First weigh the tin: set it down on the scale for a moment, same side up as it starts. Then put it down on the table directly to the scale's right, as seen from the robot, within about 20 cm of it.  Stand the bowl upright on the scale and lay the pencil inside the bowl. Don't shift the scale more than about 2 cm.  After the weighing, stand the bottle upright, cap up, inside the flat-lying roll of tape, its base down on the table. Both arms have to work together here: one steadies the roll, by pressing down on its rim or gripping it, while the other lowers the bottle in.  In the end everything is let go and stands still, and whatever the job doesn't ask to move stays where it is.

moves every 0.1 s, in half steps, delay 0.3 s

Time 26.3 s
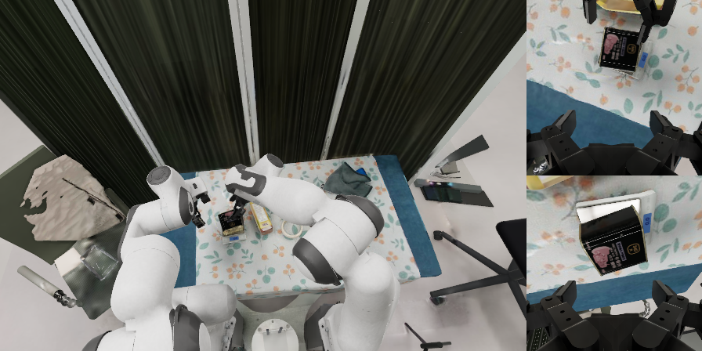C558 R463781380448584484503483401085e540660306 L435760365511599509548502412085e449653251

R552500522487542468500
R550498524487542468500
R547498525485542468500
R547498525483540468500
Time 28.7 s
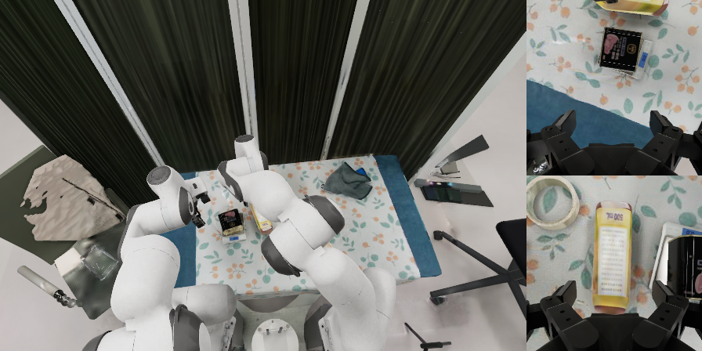C558 R488793393511595470408498460085e522676314 L435760365511599509548502412085e449653251

R504502500
R504500500
hold
hold
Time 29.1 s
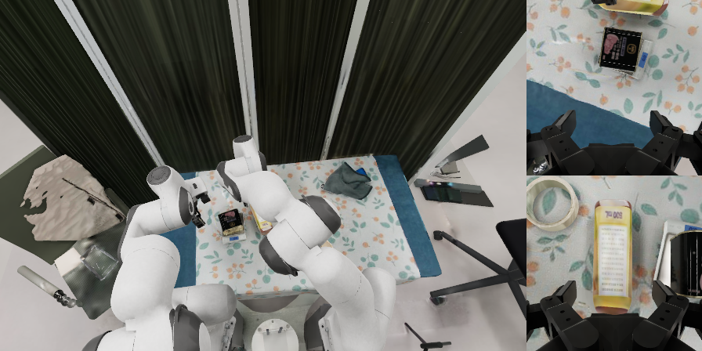C558 R488794394512594469407500462085e520678314 L435760365511599509548502412085e449653251

hold
R496504500
R496504500
hold
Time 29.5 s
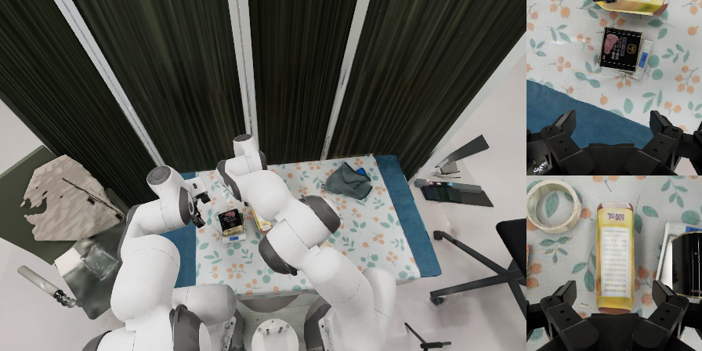C558 R489794394513594468407500463085e520678315 L435760365511599509548502412085e449653251

hold
hold
hold
hold
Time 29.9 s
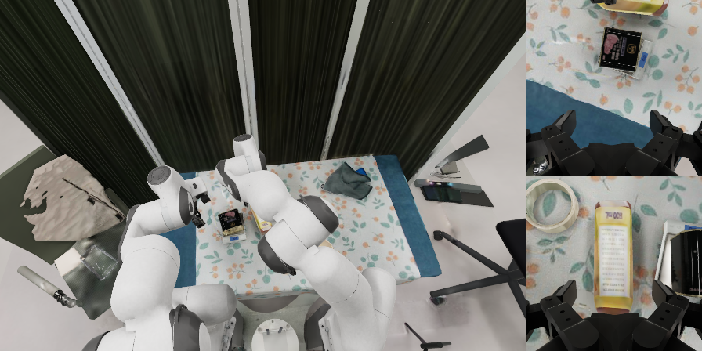C558 R489794394513594467407500463085e520679315 L435760365511599509548502412085e449653251

hold
hold
R503520490
R506540483
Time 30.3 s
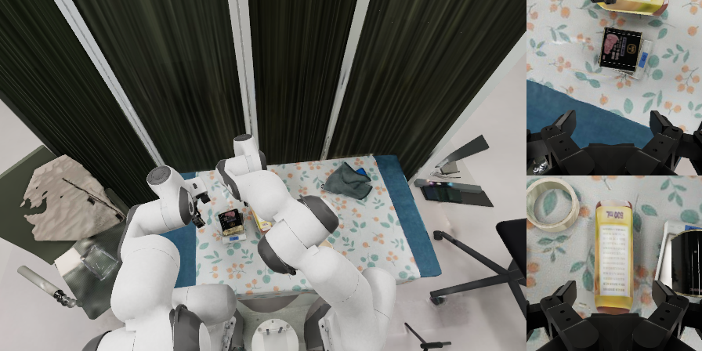C558 R489794394512594467407499463085e519679315 L435760365511599509548502412085e449653251

R509558477
R511566475
R510560481
R506552487
R503542488506502501500
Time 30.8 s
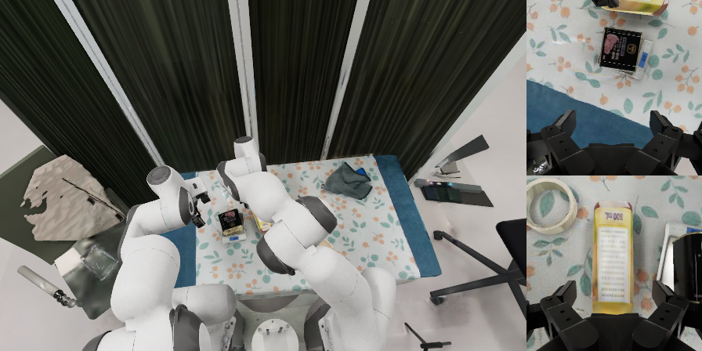C558 R489798392513593466407499463085e518680315 L435760365511599509548502412085e449653251

R501534492506502503500
R501530492506502503500
R501528492506500503500
R501524492506500503500
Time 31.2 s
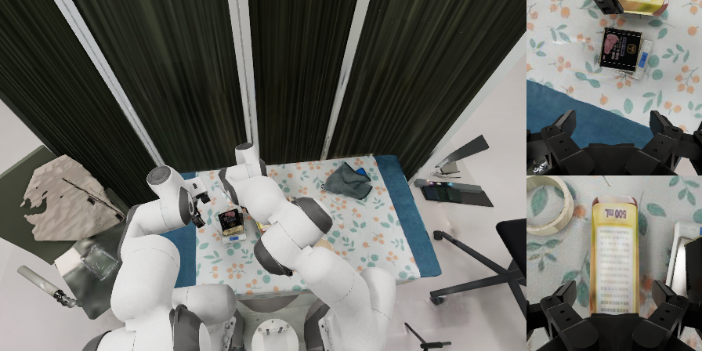C558 R491804390514593465407500463085e517682316 L435760365511599509548502412085e449653251

R501524492
R501524492
R501524494
R501522494
